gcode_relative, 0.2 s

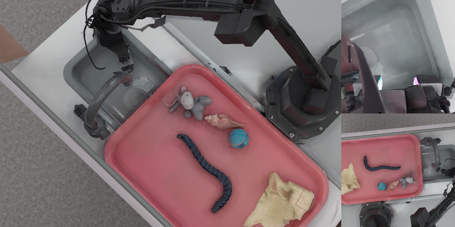R 209 -344 74, 12 15 -98, -33 -92 -18, 43. Camera 346 -40 909, -14 -15 -98, -73 69 0

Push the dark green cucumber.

G91 G1 X-0.3 Y12.8 Z-12.8 A-3.4 B-3.7 C14.1 S43.8
